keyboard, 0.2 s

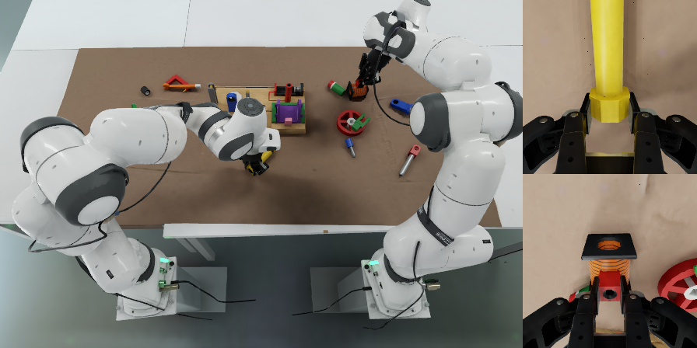R 357 978 833, -26 96 -4, 17 1 -99, 23. L -56 1027 493, -4 100 -5, 74 0 -67, 37. Camera 1049, -2 91 42, 100 2 0

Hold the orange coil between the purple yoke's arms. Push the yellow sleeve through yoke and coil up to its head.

R> x23 L> x37
